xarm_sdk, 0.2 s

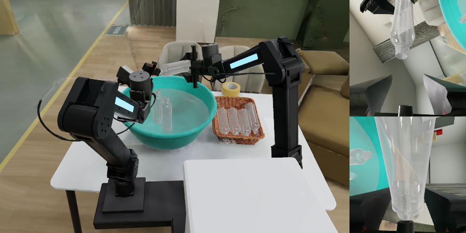R 497 41 362, 75 57 -33, 37 5 93, 49. L 355 180 412, 100 -7 4, 7 45 -89, 55. Camera -466 128 847, 78 -5 -62, -5 -100 1
right.set_servo_cartesian([496.9, 41.1, 362.0, 109.6, -10.1, 123.7])
right.set_gripper_position(489)
left.set_servo_cartesian([354.8, 180.2, 412.1, -87.6, 27.0, -93.1])
left.set_gripper_position(546)

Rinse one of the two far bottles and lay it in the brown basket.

right.set_servo_cartesian([497.0, 40.9, 362.0, 110.0, 11.6, 131.1])
right.set_gripper_position(81)
left.set_servo_cartesian([352.4, 207.2, 407.9, -93.4, 34.2, -100.9])
left.set_gripper_position(552)
